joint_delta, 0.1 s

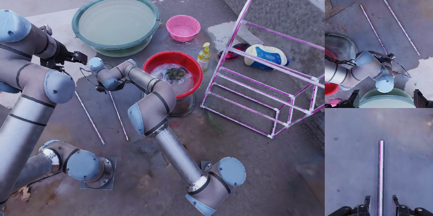R joints 133 -23 45 -116 -92 197, 558 379 97, 7 4 -100, 45 -89 0, 38. L joints 71 -126 111 -102 -82 -16, 375 362 580, 47 -2 -88, 1 100 -2, 87. Camera -123 -11 1128, 48 0 -88, 3 -100 2

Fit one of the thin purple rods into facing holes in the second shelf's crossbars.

R499516500484500499500
